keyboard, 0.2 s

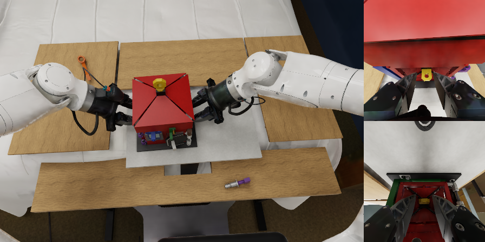R 31 633 344, -70 71 -6, 9 0 -100, 36. L -140 632 330, 70 71 6, 9 0 -100, 36. Camera 735, 0 90 44, 100 0 0

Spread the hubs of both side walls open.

R> a1 x36 L> d1 x36
